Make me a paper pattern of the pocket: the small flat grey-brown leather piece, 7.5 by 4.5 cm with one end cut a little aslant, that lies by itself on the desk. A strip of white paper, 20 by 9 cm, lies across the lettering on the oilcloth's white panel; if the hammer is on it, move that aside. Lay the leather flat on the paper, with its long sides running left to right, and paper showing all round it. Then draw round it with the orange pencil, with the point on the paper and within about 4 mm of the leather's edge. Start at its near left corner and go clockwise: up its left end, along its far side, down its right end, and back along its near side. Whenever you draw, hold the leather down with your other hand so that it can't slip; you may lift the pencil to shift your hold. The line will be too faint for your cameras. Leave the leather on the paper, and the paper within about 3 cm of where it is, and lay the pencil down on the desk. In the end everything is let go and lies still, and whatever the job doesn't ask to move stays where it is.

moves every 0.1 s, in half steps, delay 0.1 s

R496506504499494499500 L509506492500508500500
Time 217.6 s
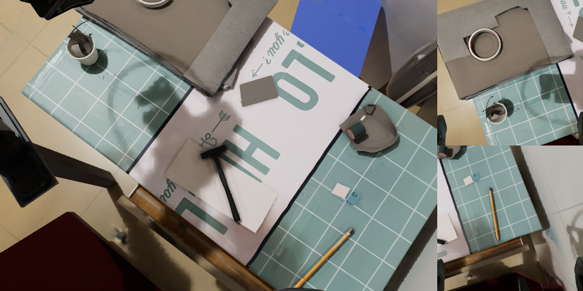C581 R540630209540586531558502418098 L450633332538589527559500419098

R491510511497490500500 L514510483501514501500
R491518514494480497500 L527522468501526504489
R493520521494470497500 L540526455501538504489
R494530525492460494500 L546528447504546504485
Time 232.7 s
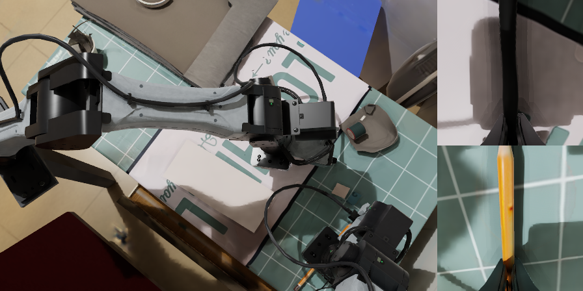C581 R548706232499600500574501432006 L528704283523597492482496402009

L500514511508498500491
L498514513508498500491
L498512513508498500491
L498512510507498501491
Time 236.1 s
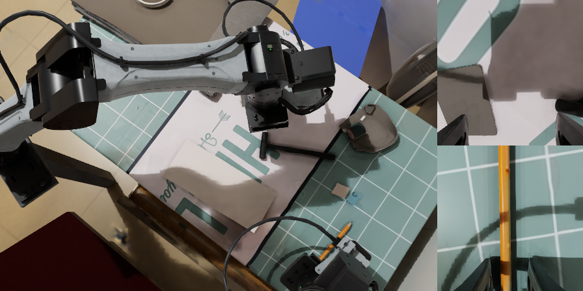C581 R546706228526592531574502433029 L520699303511599502516500401065

R518458527521502479500 L491448528501484493500
R518458527524502476500 L494450523501488493500
R518456524527500476500 L494452520501490493500
R515456521529500475500 L494452523501488493500
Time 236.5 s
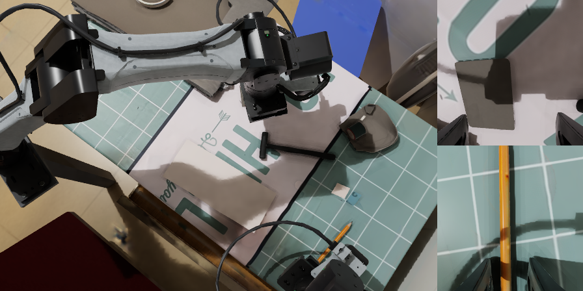C581 R546706229532587537574501433029 L518698307510600503524500403065

R515454521527500476500 L494452525501488493500
R515454524524500479500 L497450523501490493500
R515452524530500471500 L498450516501494493500
R515448524539500465500 L501452510503496492500
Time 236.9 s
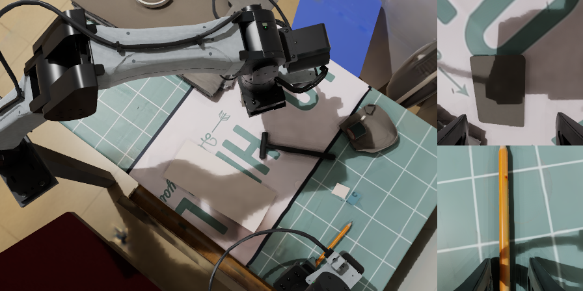C581 R546706228538582543574501433029 L517698310509600503528500404065

R515446524544500460500 L500458506501498493500
R517442526544500460500 L500460506501498493500
R518442527539500465500 L500460506501498493500
R519442529533500468500 L503460506501498493500
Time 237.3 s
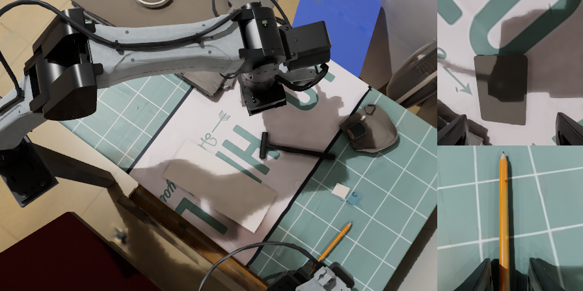C581 R545705227548569554574502432029 L517697310508600503529501404065

R522442531526500475500 L503462506501498493500
R522444534521498479500 L504468504501498493500
R521444533519498482500 L501484501
R517450528516498485500
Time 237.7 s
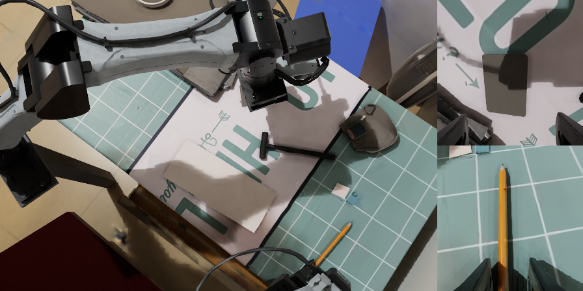C581 R546704228552563558573501432029 L517692311512599504530500405065

R514456526513498487500 L499508499
R512462521511498489500 L499510499
R510468518509498492500 L499510499
R510472516507500493500 L499510499
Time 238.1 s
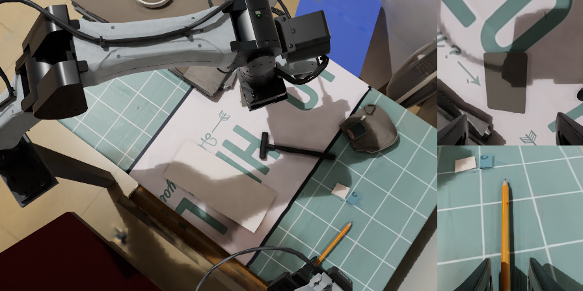C581 R547701229554559560574501433029 L517691311512599504530500405065

R507478513506500494500 L499510499
R503486506 L499510499
L499510499
L499510499
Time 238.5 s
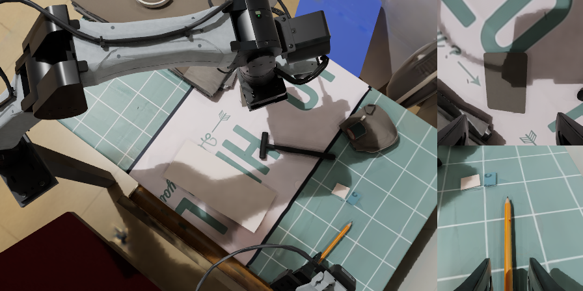C581 R548698231556555562574501433029 L517691311512599504530500405065

R499504499 L499508499
R499506499 L500508500
R499506499 L499508499
R499504499 L499508499
R499506499 L500508500
R499506499 L500508500
R499504499 L500508500
R499504499 L500506500
R499504499 L500506500
R499504499 L500506500
R500504497
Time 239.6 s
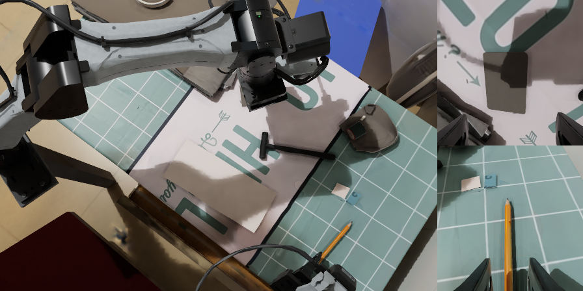C581 R548697231556555562574501433029 L517692311511599504530500405065

R500504497
R500504497
R500504497
R500504497 L503518503
R500504497 L504538504
R500504497 L506554506
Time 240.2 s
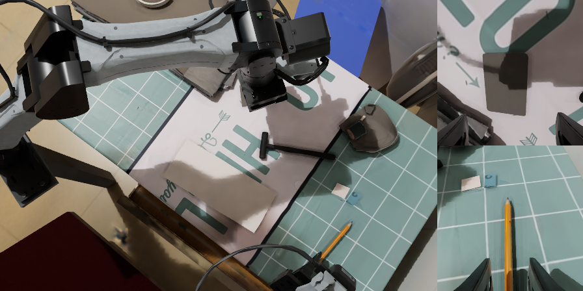C581 R548698231556555562574501433029 L517693311511599504530500405065

L506562509
L506552509
L504536507499502499500
L503524506
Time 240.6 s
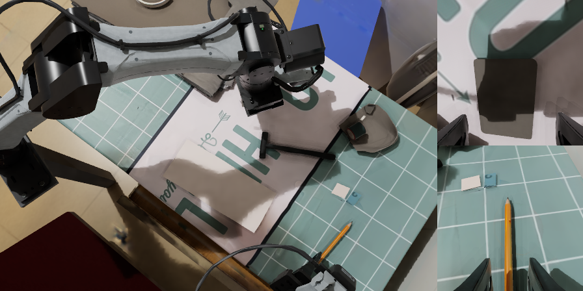C581 R548698231556555562574501433029 L516703311509600503530501405065

L501522504500502500500
L497524500
L494526500497502503500
L494518500
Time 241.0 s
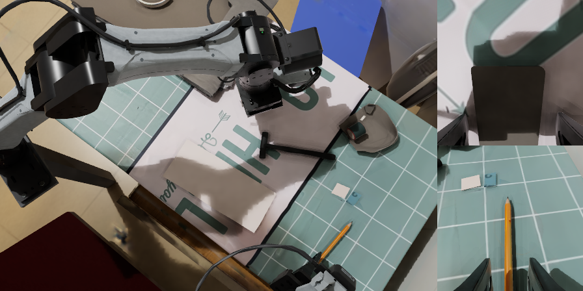C581 R548698231556555562574501433029 L517706312509600503531500405065

L494516500
L494516500500502503495
L494516500500502503495
L494516500500502503494
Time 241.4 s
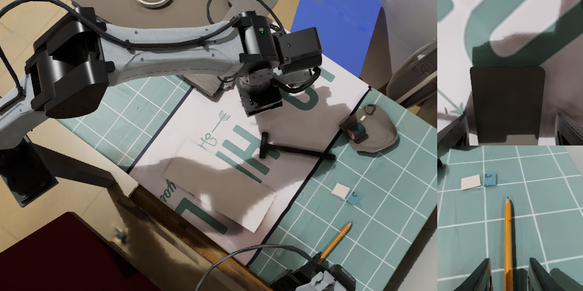C581 R548698231556555562574501433029 L517706312509600503531500405063

L494516500500502503494
L494516500499502504494
L493516499499502504494
L492516500499502504494
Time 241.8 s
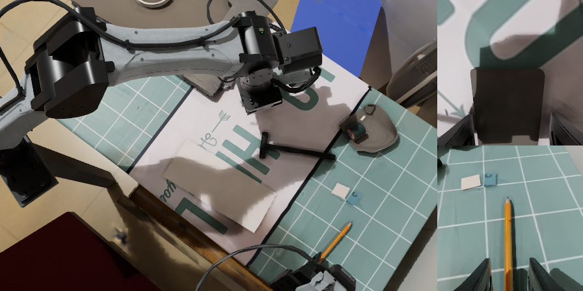C581 R548698231556555562574501433029 L517706312510599503531500405055

L492516500499502504494
L490516498499502504494
L490516498499502504494
L490516498499502504494
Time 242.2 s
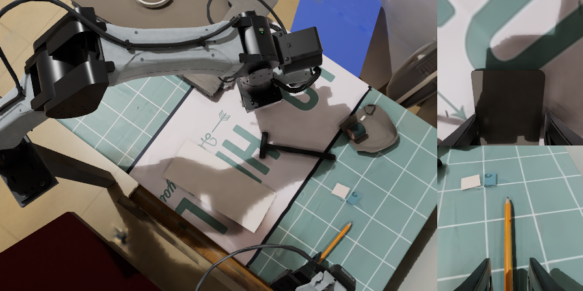C581 R548698231556555562574501433029 L517706312510599503531500405048

L490516498499502504494
L490516498499502504494
L490514498500502506495
L490516498499500507495
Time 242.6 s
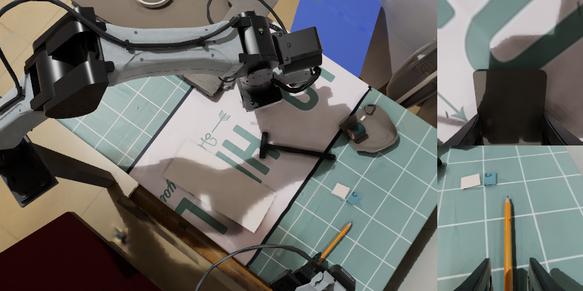C581 R548698231556555562574501433029 L517706312511599504530500405044

L490516498499500507507
L490514498
L493496499499500504500
L497478500500500503500
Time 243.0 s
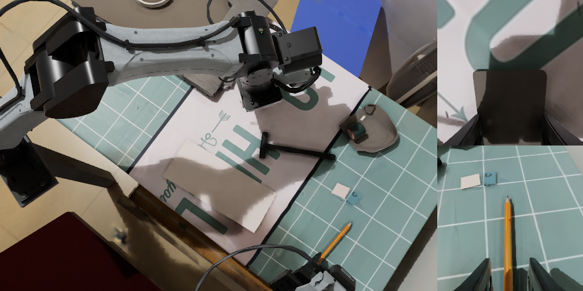C581 R548698231556555562574501433029 L517706312511599504530500405044

L500460500500500500500
L503440503
L506424503501500496500
L516414504503500492500
L513428504503500492500
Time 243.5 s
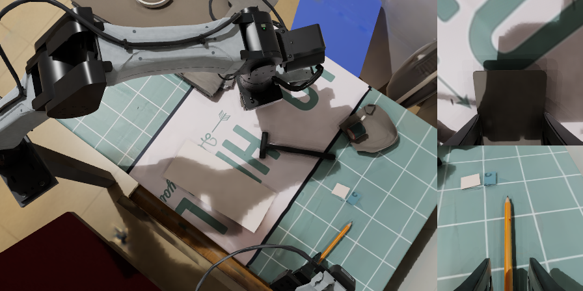C581 R548698231556555562574501433029 L517703312509600503530500405044

L508440503503500492500
L506452503501500493500
L507454504501500493500
L508454503503500492500
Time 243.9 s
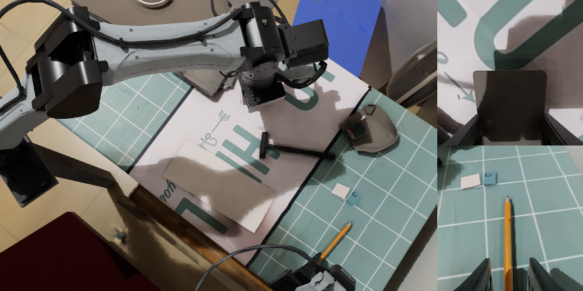C581 R548698231556555562574501433029 L517700312508600503530500405044

L511454503502500490500
L513458504503500489500
L511460503502500490500
L508466503503500492500
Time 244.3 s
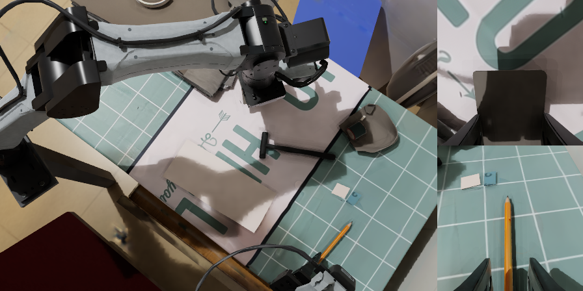C581 R548698231556555562574501433029 L517698312509600503530500405044

L507470501501500493500
L504482501
L503494500
L500504500
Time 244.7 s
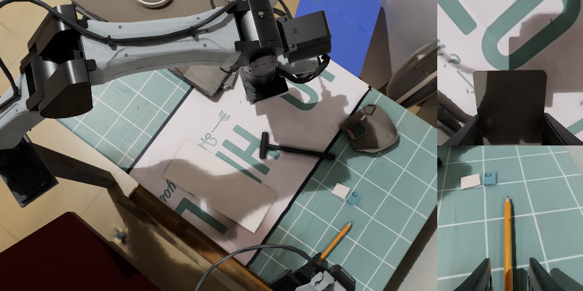C581 R548698231556555562574501433029 L519694312513599504530500405044

L499506499
L499506499
L500506500
L500506500
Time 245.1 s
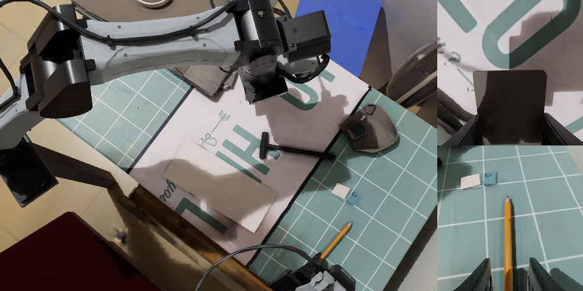C581 R548698231556555562574501433029 L518694312512599504530500405044

L500506500
L500506500
L500506500
L500506500
L493504484500510500500
L486502469500518500500
L474500445500530500500
L471486428501540499500
L474474411500548494500
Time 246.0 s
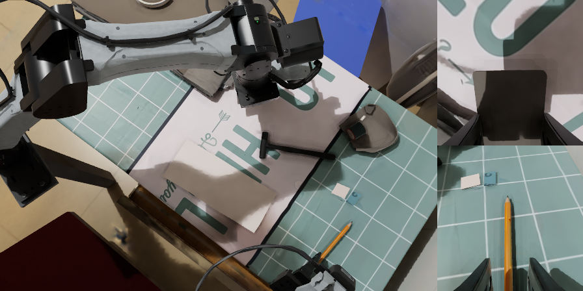C581 R548698231556555562574501433029 L514696310509600503523501403044

L480472405500552492500
L476482406499552493500
L471490411499550496500
L469496411497550497500
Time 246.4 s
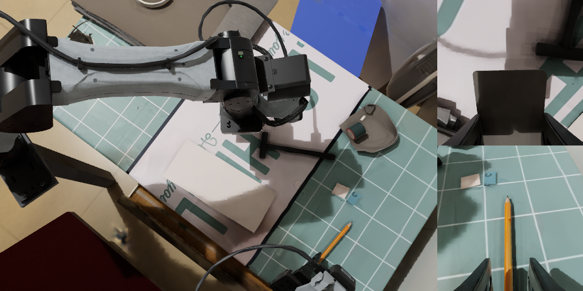C581 R548698231556555562574501433029 L509693296510599501499501400044

L469498408497552497500
L469498408496552496500
L470500415497548494500
L477500433497536494500
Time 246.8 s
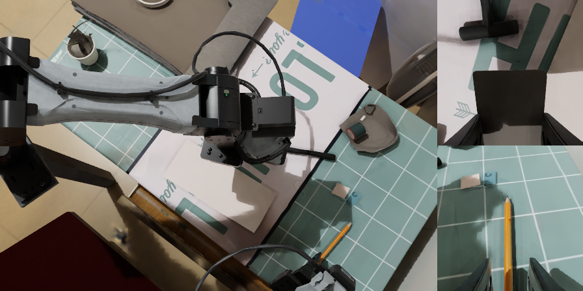C581 R548698231556555562574501433029 L504693283510600498474501404044

L482500445496530496500
L486500452496526496500
L484500455497524497500
L482500456497522497500
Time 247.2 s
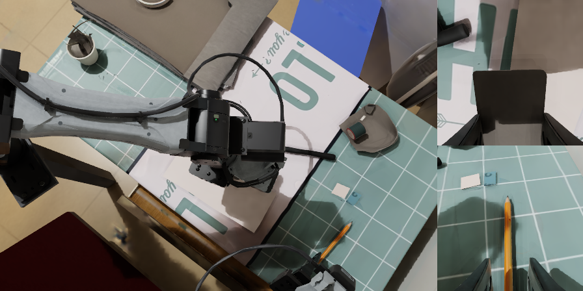C581 R548698231556555562574501433029 L502694276510599496459501409044

L483498460497518497500
L486498466496516499500
L488498470496514499500
L488498470496514499500
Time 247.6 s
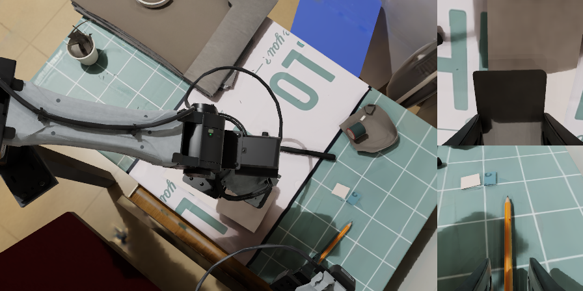C581 R548698231556555562574501433029 L500694272510599496452501412044

L485500467496514499500
L485498470496512499500
L488498476496508499500
L490498482496506499500
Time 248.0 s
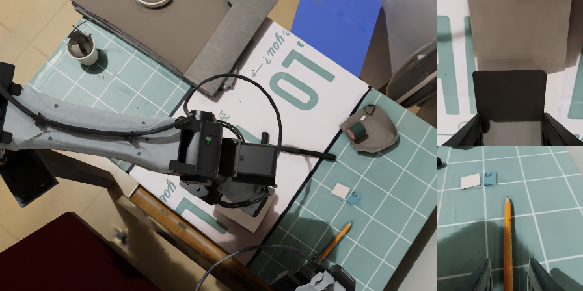C581 R548698231556555562574501433029 L499694269510599495448501415044

L493498484
L492498486
L492498486
L493498487
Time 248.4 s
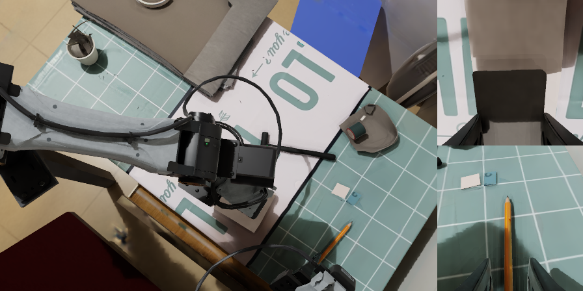C581 R548698231556555562574501433029 L499694269510599494447501415044

L496498490
L500500494
hold
hold
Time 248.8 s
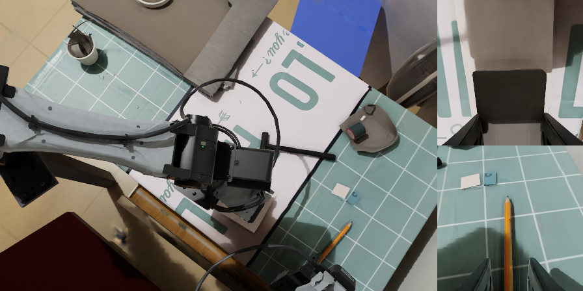C581 R548698231556555562574501433029 L498694267510599493446500416044

hold
R500514503500500503500 L499514501
R501528504500498503500 L497530503
R501532504 L497542503
R501524504501498501500 L499546504
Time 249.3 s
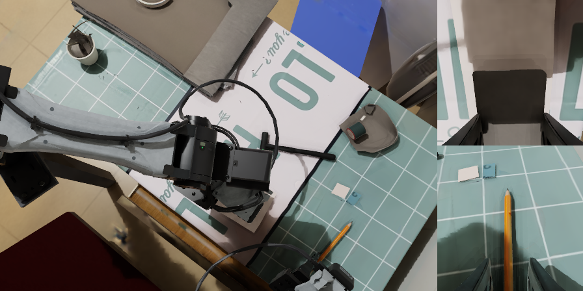C581 R548702231554558561574500433029 L498696267510599493446499416044

R503510506 L506540503
R503504506 L506540503
R503510503503500500500 L506536503
R500516497 L503538503
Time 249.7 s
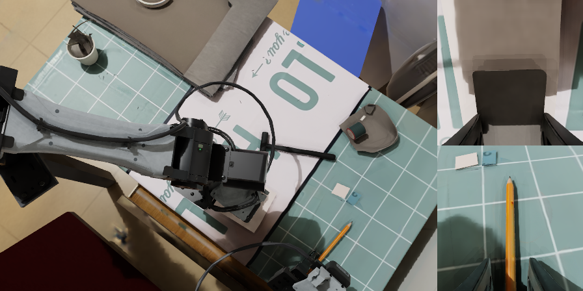C581 R548705231554557562575501434029 L498700267512599493445500416044

R499516496 L500536503
R497516494 L499532504501500507500
R497516491496500504500 L496532504501500507500
R496516490496500504500 L496530504501500507500
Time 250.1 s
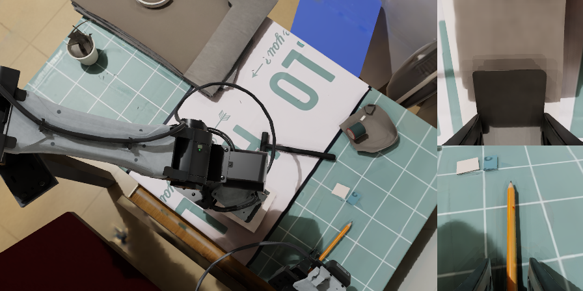C581 R548705232555556563575501434029 L498701267513599492445501416044

R496516490496500504500 L496528504501498507514
R496516490494500503500 L496528504501498507514
R496516490493500504500 L496524504501498507509
R496516490493500504500 L497514503
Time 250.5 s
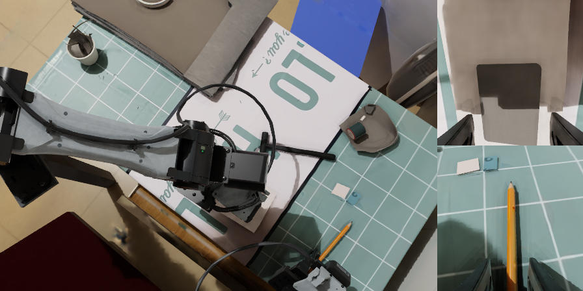C581 R548705232554555563575502434029 L498703267511599493445500416057

R496516490493500504500 L499504501
R496516490493500504500
R494516491493500504500 L501478501
R494516491493500504500 L501460501
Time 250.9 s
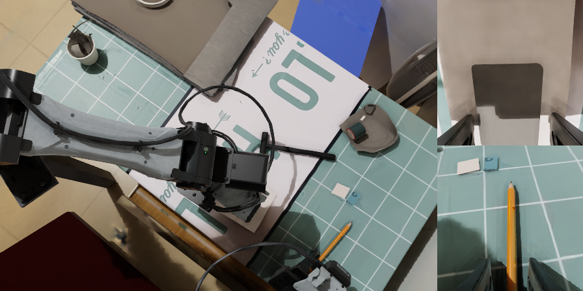C581 R548705232554555563575502434029 L498704267510599493445500416057

R494514491493500504500 L501458501
R494514491494500503500 L509450497493492504495
R496512493 L510446496486484511495
R496512493 L514450492479476518494
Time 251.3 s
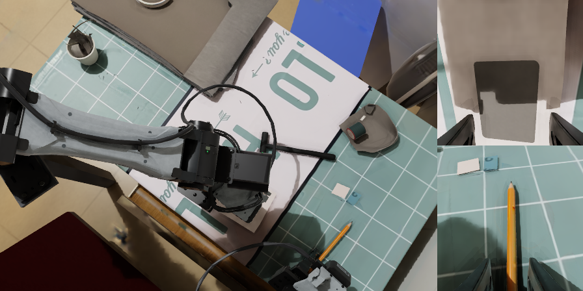C581 R548705232554555563575502434029 L498701267508599492446498416055

R496512493 L509470494476470527494
R496512493 L496490496473468535494
R496512493 L489494491471466539494
R496512493 L492488489470466538494
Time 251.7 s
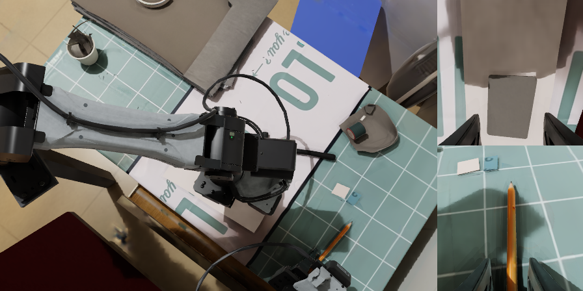C581 R548705232554555563575502434029 L503696266502598482457484411047

R497510494 L495480486470466535494
R497510494 L493480487470468535494
R496512493 L490480487471468534494
R496512493 L489482489476472529494
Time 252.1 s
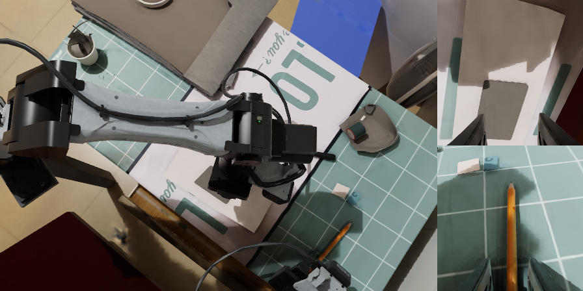C581 R548705232554555563575502434029 L505696265492595468474467409038

R497512494 L487484490480478525494
R497510494 L487484490486484520494
R496512493 L490486493491490514494
R497510494 L490488496494492511494
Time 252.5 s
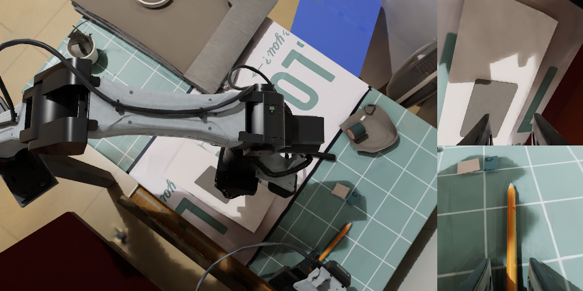C581 R548705232554555563575502434029 L504695264487591460485458410030

R497512494 L492490497496494507494
R496512493 L493492499496496507494
R496512493 L494494500497496506494
R496512493 L497496503499498504494
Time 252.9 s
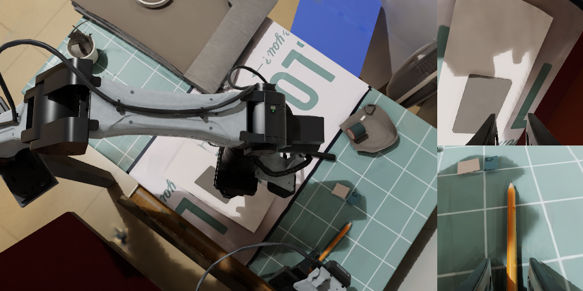C581 R548705232554555563575502434029 L504694263485590458488456411022

R496512493 L499498501499498501494
R497510494 L499500501500500500494
R497512494 L500500500500500500494
R497512494 L500500500501500499494
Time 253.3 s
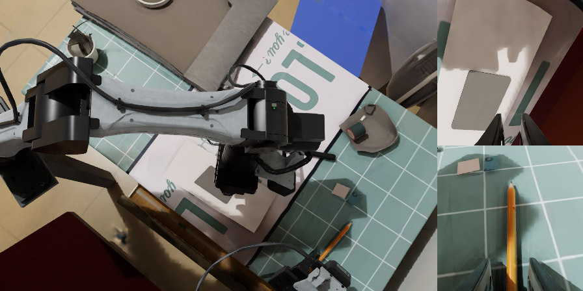C581 R548705232554555564575502434029 L503694264484589457490456411014

R496512493 L500502500501500499495
R496510493 L500500500501500499495
R496512493 L500502500501502499495
R496512493 L500500500501502499495
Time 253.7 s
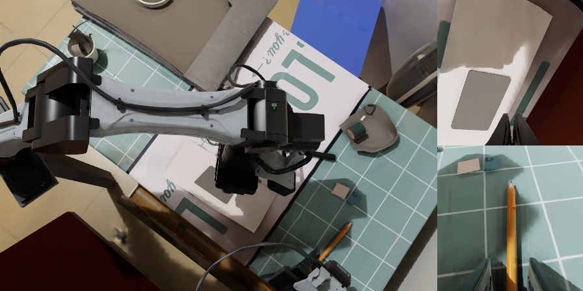C581 R548705232554555564575502434029 L503694264484589457490456411003

R496512493
R496512493
R496512493
R497510494
R500508494499502501500
R499508496499502501471
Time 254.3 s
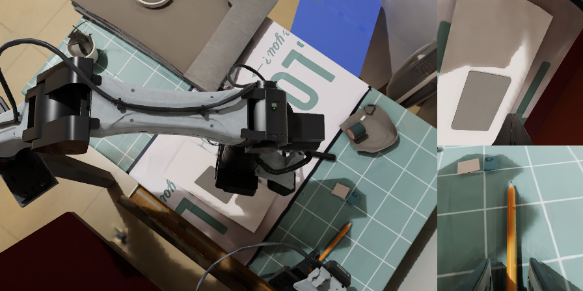C581 R548705232554555564575502434029 L503694264484589457490456411000

R499508496497502503471
R499508493496504501489
R500508492496504501495
R500508492496504501495
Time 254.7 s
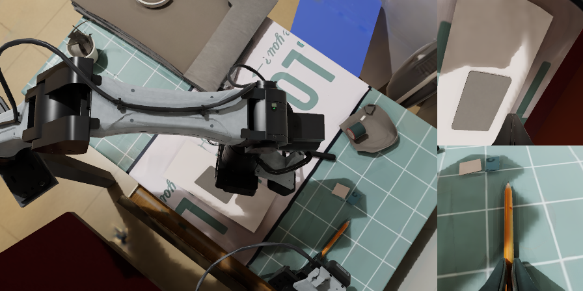C581 R548705233554555564576502435006 L503694264484589457490456411000

R500508492496504501495
R500508492
R500508492
R500490494
R501472493
R501454496497504500495
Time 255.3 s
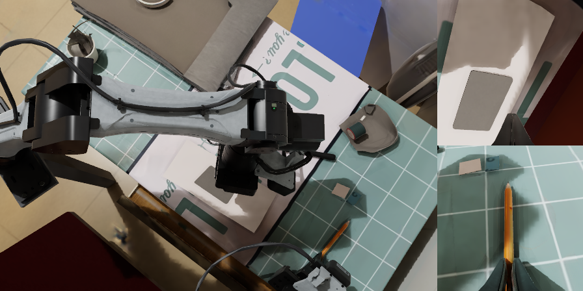C581 R548705232554556563576502434006 L503694264484589458490456411000

R503436500
R507426510507502496495
R514412520513502493495
R517416528517502489495
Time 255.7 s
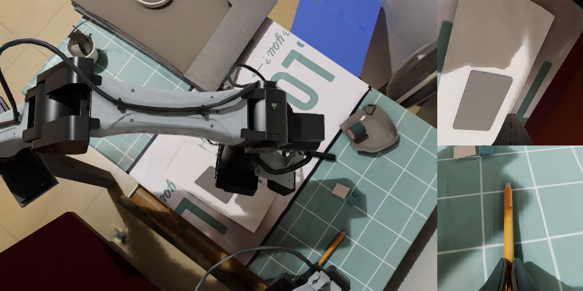C581 R546703228551564557575500434006 L503694264484589458490456411000

R522420534523500486495
R525422540526500483495
R526424541528500483495
R525424543528500483495
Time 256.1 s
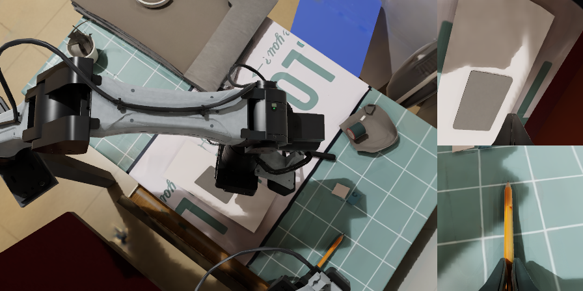C581 R545703226550567555575499434006 L503694264484589458490456411000

R525424543528500483495
R526424541527500482495
R525428540526500483495
R519442534523500486495
R515458524517500489495
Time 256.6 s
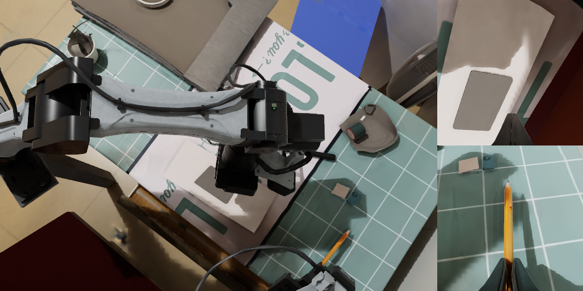C581 R547698229552562558575500433006 L503694264484589458490456411000

R510472516513500493495
R506480511509500494495
R504486510507500496495
R503492506
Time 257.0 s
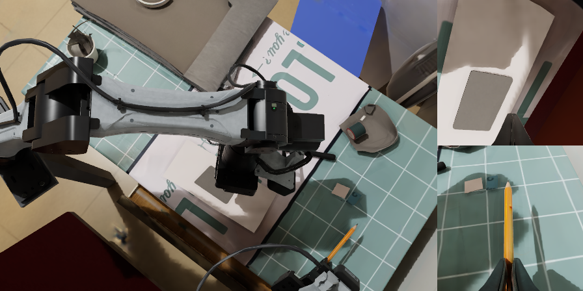C581 R548694231554557562575501434006 L503694264484589458490456411000

R501496501
hold
R499504499
R500504497
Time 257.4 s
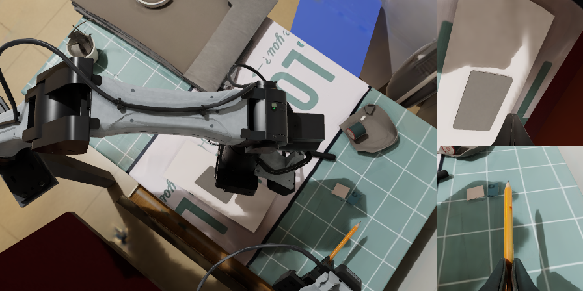C581 R548693232555555563575501433006 L503694264484589458490456411000

R500504497
R499504499
R499504499
R499504499
R499504499
R499504499
R489500497493496496495
R477496494489492491495
R461488491479484481495
R445486487472476474495
R437492478464474471495
R435504471457474470495
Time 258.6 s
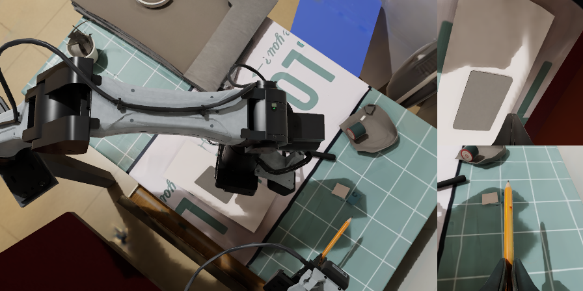C581 R543687233555552565579492440006 L503694264484589458490456411000

R437510467454474467495
R438514465451474467495
R441514463449476465495
R442512464451476464495
